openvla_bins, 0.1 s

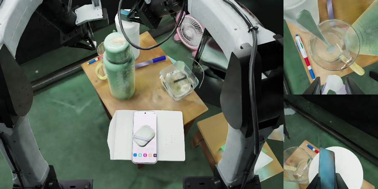R -27 -218 661, -73 2 69, 38 -82 42, 16. L -144 -148 683, 45 36 82, 19 86 -48, 27. Camera 718, -2 -41 -91

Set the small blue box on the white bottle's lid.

128 128 128 128 128 128 32 128 128 128 128 128 128 63
